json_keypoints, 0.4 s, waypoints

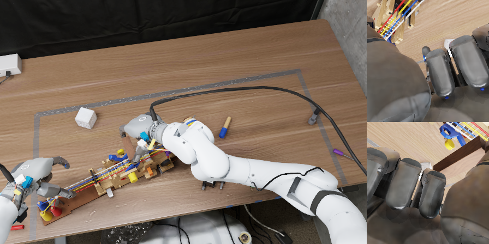R 471 150 194, -10 17 -98, -98 -18 6, 73, tips -72 -121 234, -71 -211 234, -30 -145 134, -9 -147 131, 10 -153 122. L 402 344 200, -8 -25 -96, 97 20 -14, 77, tips -72 124 225, -72 217 225, -30 153 127, -9 155 123, 10 161 115. Camera 47 80 1131, 46 -9 -88, -19 -98 0
{"right": {"points": [482.8, 129.6, 311.5, 516.9, 158.2, 190.8, 425.7, 141.3, 196.8], "thumb": [-72.1, -121.1, 233.8], "index": [-71.0, -211.0, 233.8], "middle": [-30.0, -144.6, 134.2], "ring": [-8.9, -146.8, 130.5], "little": [10.0, -153.5, 122.4]}, "left": {"points": [411.7, 374.8, 315.7, 449.1, 354.1, 193.4, 354.5, 334.5, 206.7], "thumb": [-71.9, 124.2, 224.8], "index": [-72.1, 216.7, 225.4], "middle": [-29.8, 152.9, 127.1], "ring": [-9.1, 154.9, 123.3], "little": [10.4, 160.5, 115.1]}}

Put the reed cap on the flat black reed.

{"right": {"points": [457.8, 245.8, 290.6, 467.7, 271.3, 171.1, 420.3, 256.6, 174.4], "middle": [-29.9, -144.5, 134.2], "ring": [-9.0, -146.8, 130.5]}, "left": {"points": [411.8, 374.7, 315.5, 450.3, 354.3, 193.0, 353.2, 334.1, 206.8], "thumb": [-71.6, 125.1, 225.0], "index": [-72.0, 216.6, 225.4], "ring": [-9.0, 154.7, 123.5]}}
